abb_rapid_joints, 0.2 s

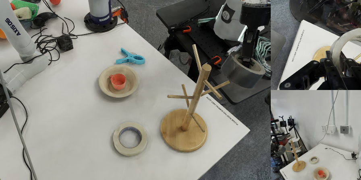R joints 4 -54 46 -169 71 132 51, 261 285 272, 19 42 -89, 79 48 40, 17. Camera 761 551 823, -26 -50 -83, -88 47 0
MoveAbsJ [3.6,-53.8,46.0,-168.8,71.2,132.5,50.9], vmax, fine, tool0;
g_MoveTo 17.1;

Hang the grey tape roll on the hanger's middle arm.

MoveAbsJ [3.5,-49.7,55.7,-169.1,85.6,146.1,41.9], vmax, fine, tool0;
g_MoveTo 0.0;
